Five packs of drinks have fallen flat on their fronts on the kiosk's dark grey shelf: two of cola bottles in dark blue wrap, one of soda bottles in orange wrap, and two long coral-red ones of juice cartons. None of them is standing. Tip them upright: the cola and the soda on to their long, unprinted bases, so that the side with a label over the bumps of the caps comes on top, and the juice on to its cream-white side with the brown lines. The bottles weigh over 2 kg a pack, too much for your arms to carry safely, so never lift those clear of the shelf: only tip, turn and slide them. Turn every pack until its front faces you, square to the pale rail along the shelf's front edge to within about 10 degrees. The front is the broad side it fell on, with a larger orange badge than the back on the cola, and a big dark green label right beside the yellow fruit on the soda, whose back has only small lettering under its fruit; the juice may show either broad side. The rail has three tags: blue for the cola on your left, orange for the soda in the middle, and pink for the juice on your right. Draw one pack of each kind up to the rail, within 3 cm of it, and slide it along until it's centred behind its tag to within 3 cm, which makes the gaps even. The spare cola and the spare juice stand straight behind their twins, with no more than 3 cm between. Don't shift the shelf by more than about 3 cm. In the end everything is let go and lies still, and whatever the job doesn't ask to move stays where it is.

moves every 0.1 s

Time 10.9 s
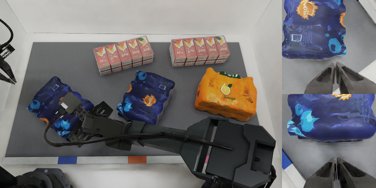C565 R458680305461587530561500579000 L399661334540587470441499419000

L499502499
L499502499
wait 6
L499515500
L500529500
R492510493 L501546500
R485520487 L501556500
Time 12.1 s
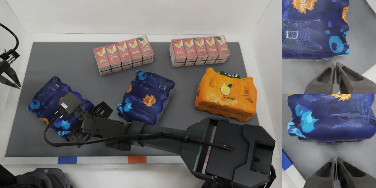C565 R457681304461587530562500579000 L398672334540587471441499419000

R479537482 L501561499
R477549481 L501562499
R481552485501497499500 L502557499
R485551490501497499500 L502553499
R486544498 L503546499
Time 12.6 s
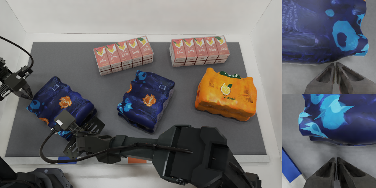C565 R449697298460587530561501579000 L398694333540587471442499419000

R486538503 L503541498
R488526505 L502532499
R491516505 L501526499
R490508511500500500500 L510515496499502499500
R490505517500501501500 L518505493498503499500
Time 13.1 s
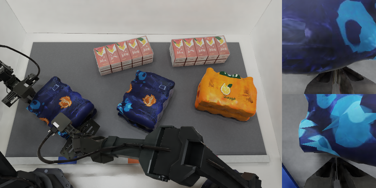C565 R443706299459586530560501580000 L399707333540587470442499419000

R491501521501501503500 L525501490496505497500
R494497526502502504500 L531498491495506496500
R493485530503502506500 L533493491494507495500
R491475532503502507500 L535488491494508495500
R494466534503503507500 L537480493494508495500
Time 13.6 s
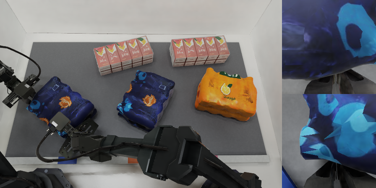C565 R442706300459587529560501580000 L399707332540587470442499418000

R496456536503503507500 L538471495494509495500
R500445541504503507500 L541462500495509495500
R502436544505503507500 L544456504496509495500
R507431547505503507500 L548451512497509495500
R511430550505504507500 L551451517497509495500
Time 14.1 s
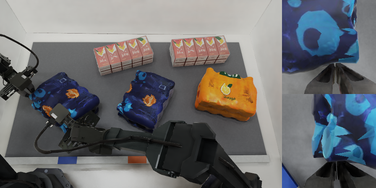C565 R445696304461588528560500580000 L402694335539587469441497419000

R517436551504504506500 L552453522498508496500
R521441549504503505500 L551456525499507496500
R525449552503504505500 L552463529499507496500
R528456552503504504500 L551469531499506497500
R528466551503503504500 L552478533502505494500
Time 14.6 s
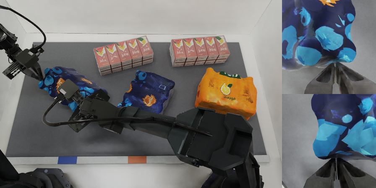C565 R456682318463588529561500579000 L412679348538587470441499419000

R528473549503502504500 L550487534505505492500
R523481541503500504500 L545496530506504491500
R517486533503499504500 L541501527506504491500
R509491520502499503500 L528504518504502494500
R503494508 L516507511502502496500
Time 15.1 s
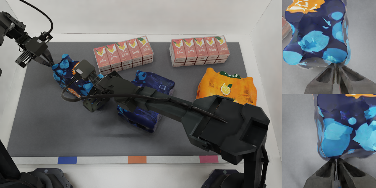C565 R465679331462587530561500579000 L420677360546586479442511419000

R508498510500499501500 L515506515504501496500
R516500519500501500500 L515506521507500495500
R514499517 L514503517506501496500
R512499515 L511500510503502498500
R505499507 L509498506
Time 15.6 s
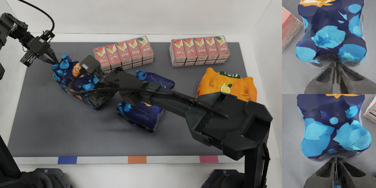C565 R468680336462587530562500579000 L422680364550585484444517419000

R501499502 L509498505
L508498504
L508498504
R501499501 L507498503
R500499501 L505499502
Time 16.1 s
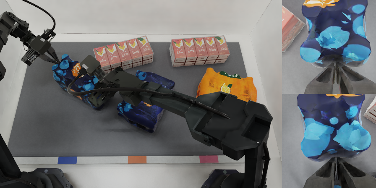C565 R468680336462587530561500579000 L423679365550585484443518420000

L505499500
L504500500
L504500500
L503500500
L503500500
L503500500
L503500500
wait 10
R496499504501494502500 L512499495498499500500
R491499506503487503500 L522499490496497499500
R489495508503491505500 L531499486496501499500
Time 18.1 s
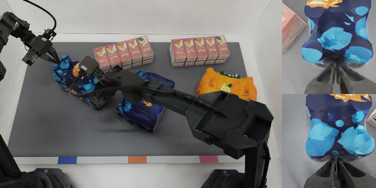C565 R468679336458587527553499585000 L424679365550586485446517418000

R488495508502497505500 L540499483495506497500
R483493496502497504500 L529499473492505499500
R480491486502494503500 L518499462489501502500
R479491482502491503500 L513499456485498504500
R477492477502488504500 L511499455482496504500
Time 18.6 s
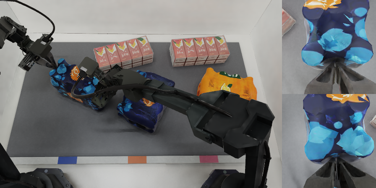C565 R468679335457587524546498589000 L421679358546587483452508412000

R476493471501487504500 L510500453485494502500
R474492465501485504500 L506500450489493499500
R471492459500484504500 L506500448493491497500
R470494455499483504500 L505499448495490497500
R468494450499482504500 L504499448496489496500
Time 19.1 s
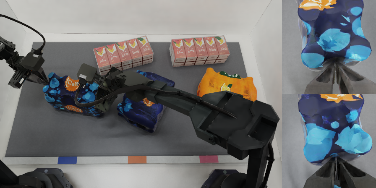C565 R467679330453586518530497595000 L416679340546587483468499405000

R467494446499482503500 L503499449496488496500
R465494440499481503500 L503500449497488496500
R465494436498481503500 L501500450497488497500
R464494431498481503500 L500501449497489497500
R464496427498481502500 L500502447497489496500
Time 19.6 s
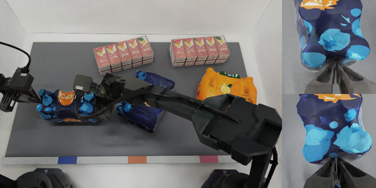C565 R465678321450586510513496599000 L413677322549587493486500401000

R465497424497482502500 L499503446497490496500
R467498422497483502500 L499504445496490496500
R470498424497485502500 L502505447496492497500
R472499427498487502500 L504505450496495497500
R475497437499490503500 L507504458497497497500
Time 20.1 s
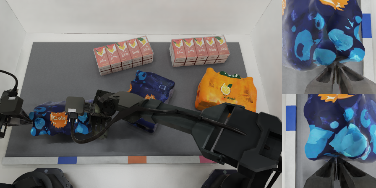C565 R462679304451587501499498600000 L410678303550587498498499400000

R478494445499492504500 L509502464497498496500
R479490455499495505500 L511501471496499496500
R480487462499497505500 L512501475495500495500
R483487474500498505500 L509501484496499496500
R487487484500499504500 L506501491497499496500
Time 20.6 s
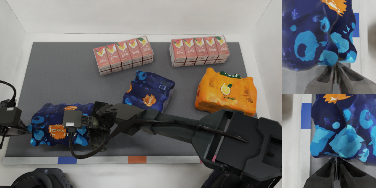C565 R462681297452588499497500600000 L410678296549587497498498400000

R493489496500501503500 L499502497499497498500
R500493504499503501500 L492502502500495500500
R499493504500503502500 L493502501499495500500
R498494503 L494503500499496500500
R497496501 L495504498499497499500
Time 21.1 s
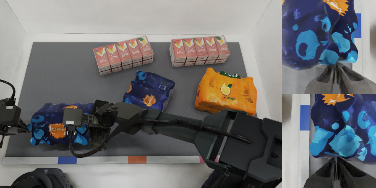C565 R462679297451587500498499600000 L410678297549587498500498400000

R498498500 L495504497499497499500
R498498500 L495504496499497500500
R498499500 L495503496499497500500
R498499500 L496503496
R498499500 L497502496
L497502496
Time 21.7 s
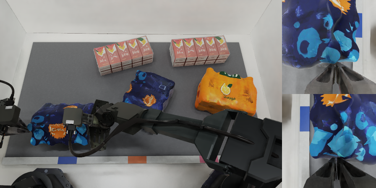C565 R462679298451587500499500600000 L409678298549587499501498400000

L498502497
L500501497
hold
hold
hold
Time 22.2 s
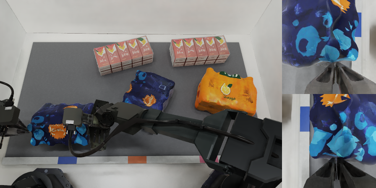C565 R462679297451587500499500600000 L409679297549587499502497400000

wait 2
R494499501 L505499506500503498500
R488499502501501503500 L511500512501506497500
R485496499502500504500 L514499511500507496500
R482495497502498504500 L516498508500507496500
R483495488501495503500 L514498496499503496500
